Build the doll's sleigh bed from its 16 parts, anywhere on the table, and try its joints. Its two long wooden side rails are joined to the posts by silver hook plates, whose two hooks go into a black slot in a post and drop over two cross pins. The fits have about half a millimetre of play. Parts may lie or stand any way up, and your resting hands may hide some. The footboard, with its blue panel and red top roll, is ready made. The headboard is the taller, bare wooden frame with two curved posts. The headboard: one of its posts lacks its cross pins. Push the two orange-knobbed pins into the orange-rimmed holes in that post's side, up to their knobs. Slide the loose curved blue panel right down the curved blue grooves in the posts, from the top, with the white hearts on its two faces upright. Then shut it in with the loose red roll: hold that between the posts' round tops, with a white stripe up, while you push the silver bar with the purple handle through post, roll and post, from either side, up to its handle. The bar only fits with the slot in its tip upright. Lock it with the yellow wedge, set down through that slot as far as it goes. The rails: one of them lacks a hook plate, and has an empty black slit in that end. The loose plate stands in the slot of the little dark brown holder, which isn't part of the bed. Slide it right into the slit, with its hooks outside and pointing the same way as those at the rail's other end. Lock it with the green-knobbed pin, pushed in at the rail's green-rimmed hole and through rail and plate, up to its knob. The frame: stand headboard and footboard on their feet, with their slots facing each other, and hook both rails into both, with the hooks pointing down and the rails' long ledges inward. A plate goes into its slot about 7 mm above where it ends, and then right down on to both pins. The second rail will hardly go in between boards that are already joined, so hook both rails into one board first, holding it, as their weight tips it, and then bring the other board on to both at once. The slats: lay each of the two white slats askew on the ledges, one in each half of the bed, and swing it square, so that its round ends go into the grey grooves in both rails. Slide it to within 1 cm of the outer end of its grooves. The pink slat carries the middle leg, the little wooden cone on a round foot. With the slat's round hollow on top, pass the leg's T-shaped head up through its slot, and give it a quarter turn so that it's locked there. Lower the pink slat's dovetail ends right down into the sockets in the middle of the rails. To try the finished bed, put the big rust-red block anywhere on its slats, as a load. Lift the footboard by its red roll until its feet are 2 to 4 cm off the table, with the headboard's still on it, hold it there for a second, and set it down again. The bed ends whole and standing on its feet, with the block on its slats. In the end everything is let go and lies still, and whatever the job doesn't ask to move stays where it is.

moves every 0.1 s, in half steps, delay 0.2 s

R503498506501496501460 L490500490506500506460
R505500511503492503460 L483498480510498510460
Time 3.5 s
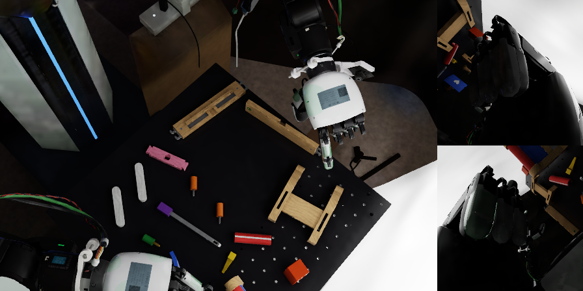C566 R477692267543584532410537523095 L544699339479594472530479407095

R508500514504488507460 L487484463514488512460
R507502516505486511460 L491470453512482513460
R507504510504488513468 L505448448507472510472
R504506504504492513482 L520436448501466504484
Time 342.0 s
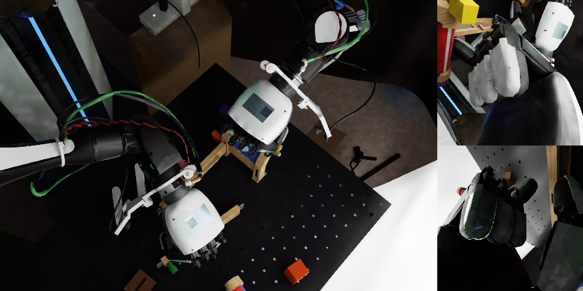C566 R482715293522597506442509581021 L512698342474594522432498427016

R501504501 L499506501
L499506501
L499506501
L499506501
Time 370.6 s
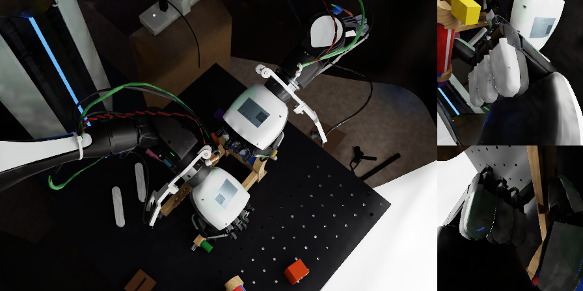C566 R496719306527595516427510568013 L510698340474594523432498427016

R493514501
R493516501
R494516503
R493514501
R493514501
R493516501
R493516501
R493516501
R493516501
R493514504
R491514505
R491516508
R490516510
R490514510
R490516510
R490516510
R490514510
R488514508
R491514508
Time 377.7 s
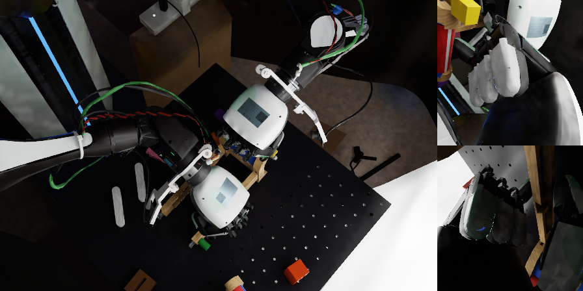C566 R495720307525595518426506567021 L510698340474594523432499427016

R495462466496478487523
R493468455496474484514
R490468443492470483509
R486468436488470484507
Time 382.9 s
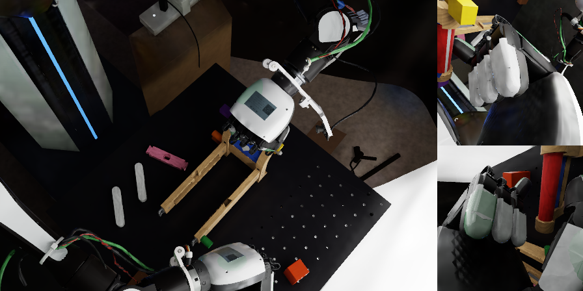C566 R510706264523597489420513441045 L513698343473594521431496427016

R501522501500500500495 L512514516504500496490
R501518501 L512514516506502494490
R501516501 L512514516506502494490
R501514501 L514514514506500494490
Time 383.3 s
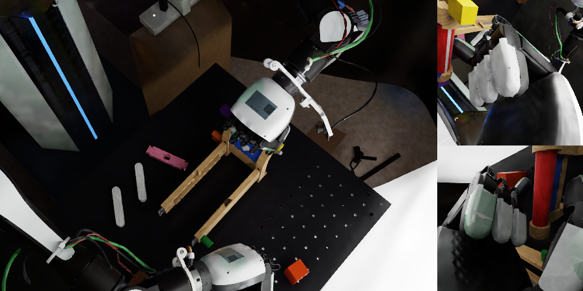C566 R511710265523597489420513442044 L513698343472594520431495427016

R501518501 L514514514506500494490
R500516500 L512514516506500494490
R500510500500500500460 L511514514506500494490
R500504500500500500460 L512514516506500494490
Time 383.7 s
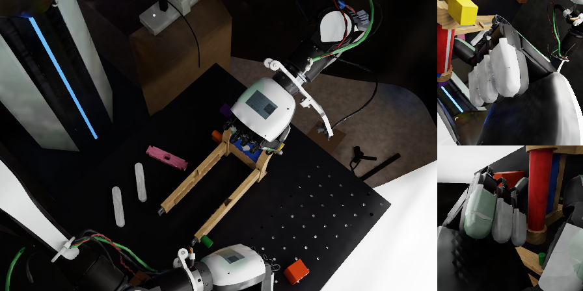C566 R511713265523597490420513442043 L513698343472594520431495428016

R500502500500500500474 L514514514506500494490
R499502499500500500494 L514514514506500494490
L512514516506500494490
L511514514506500494490
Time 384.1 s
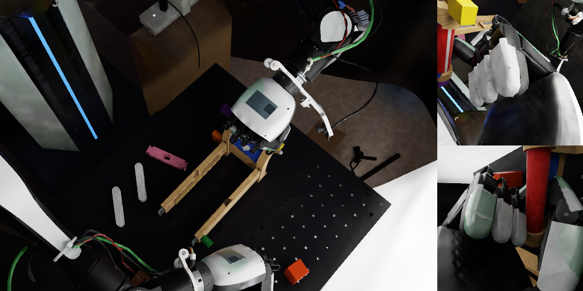C566 R511713265523597490420513442007 L513698343472594520431495428016

L511514514506500494490
L514514514506500494490
L514514514506500494490
L511514514506500494490
L511514514506500494490
L512514513506500494490
L514514514506500494490
L512514516506500494490
L511514514506500494490
L511514514506500494490
L514514514506500494490
L514514514506500494490
L511514514506500494490
L511514514506500494490
R494488500 L512514516506500494490
R489478503 L515514516506500494490
R467474512500496500497 L515514516506500494490
R444472514499494499497 L514514517506500494490
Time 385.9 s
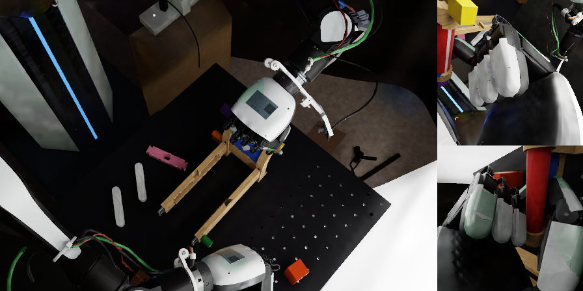C566 R511713265523597490420513441007 L513698343472594520431495428016

R430470517499492499497 L514514517506500494490
R422472517500494500497 L515514519506500494490
R428474514499496499497 L515516519506500494490
R429478521499496499497 L515516519506500494490
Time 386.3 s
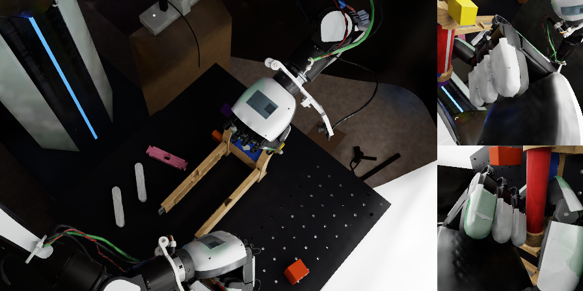C566 R502711271522597491424512437007 L513698343472594520431495428016

R429482529500494500497 L515516519506500494490
R433486531499494501497 L514514517506502494490
R435488537500494500497 L514514517506502494490
R438490542500494500497 L514514514506500494490
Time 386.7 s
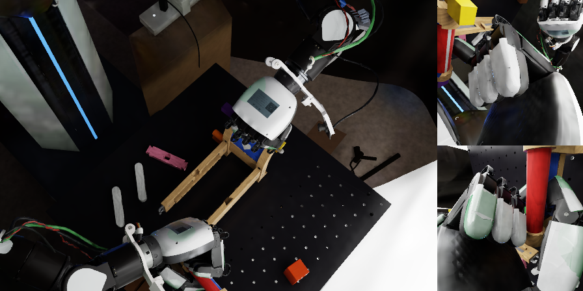C566 R490709277522597491427511433007 L513698344472594520431495427016

R441492542500494500497 L512514513504500493490
R448496544500494500497 L512514513504500493490
R454500541500494500497 L512514513506500494490
R460502536 L514514512506500494490
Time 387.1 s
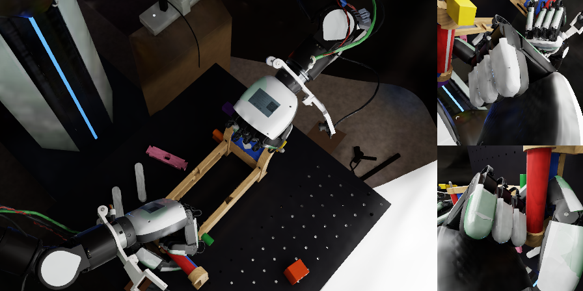C566 R480709286523597491430510429007 L514699344472594520431495427016

R473500523500498500497 L512514513504500493490
R483504519 L511514512504500493490
R490504518500498500497 L512514513504500493490
R490506521 L514514512506500494490
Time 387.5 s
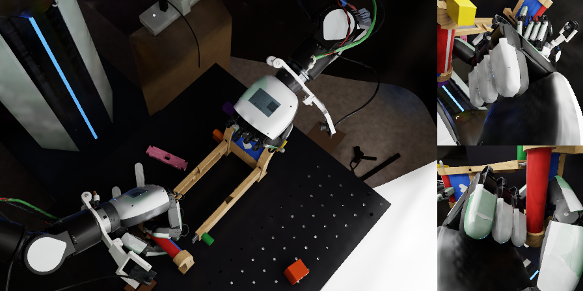C566 R474710292523597492433509427007 L514699344472594520431495427016

R494502517 L514514512506500494490
R500502514 L511514512506500494490
R505502511 L511514512504500493490
R508504512 L511514512504500493490
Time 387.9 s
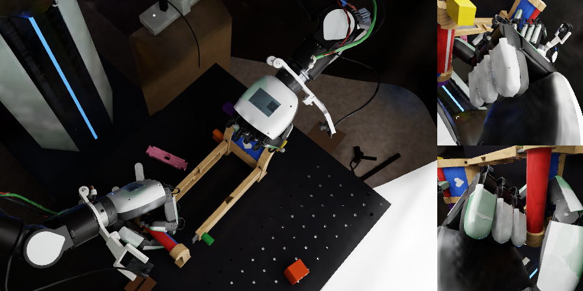C566 R472712295522597492433509426007 L514699344471594520431495427016

R510504513 L512514513504500493490
R510502516 L514514512506500494490
R507498513 L514514512506500494490
R504496510 L511514512506500494490
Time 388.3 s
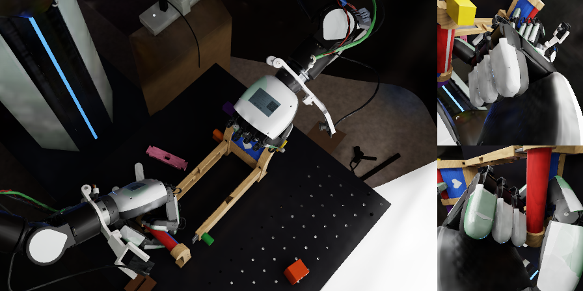C566 R473713296522597491432508427007 L514699344472594520431495427016

R504496510 L511514512504500493490
R505496509 L511514512504500493490
R504496507 L512514513504500493490
R504496507 L514514512506500494490
R503498506 L514514512506500494490
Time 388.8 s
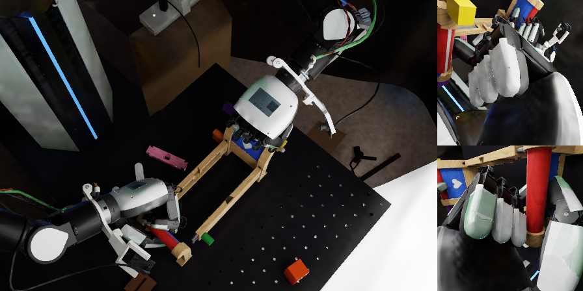C566 R473713296522597491432508427007 L514699344472594520431495427016

R503498503 L511514512506500494490
L511514512504500493490
L511514512504500493490
L511514512504500493490
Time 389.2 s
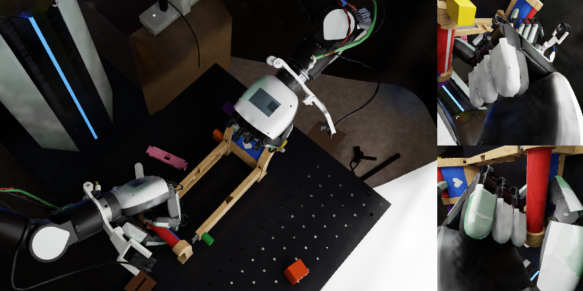C566 R473713297522597491433509426007 L514699344472594520431495427016

L514514512506500494490
L514514512506500494490
L511514512506500494490
L511514512504500493490
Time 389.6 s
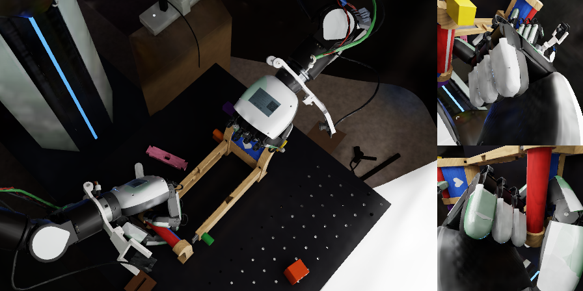C566 R473713297522597492433509426007 L514699344472594520431495427016

L511514512504500493490
R500496497 L512514513504500493490
R500492497 L514514512506500494490
R501488499 L514514512506500494490
R500488500 L511514512506500494490
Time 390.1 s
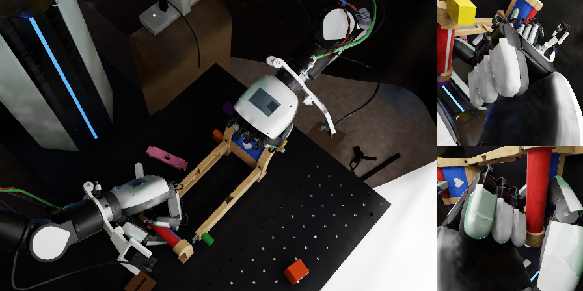C566 R474713297522597492433509426007 L514699344472594520431495427016

R503492503 L511514512504500493490
R506498506 L511514512504500493490
R506502506 L512514513504500493490
R501502504 L514514512506500494490
